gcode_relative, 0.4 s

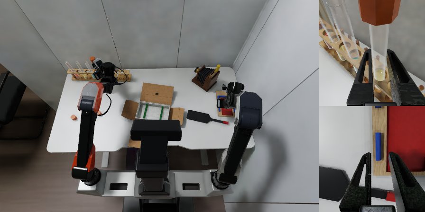R 398 -387 71, 43 -2 -90, -5 -100 0, 19. L 619 380 136, 73 66 -21, 67 -74 0, 17. Camera -114 -35 986, 48 2 -88, 2 -100 -1

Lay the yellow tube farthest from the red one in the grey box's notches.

T1 G91 G1 X0.0 Y0.0 Z0.0 A0.0 B0.0 C0.0 S20.1
T2 G91 G1 X-4.8 Y-3.9 Z66.4 A1.2 B1.6 C-1.2 S0.2
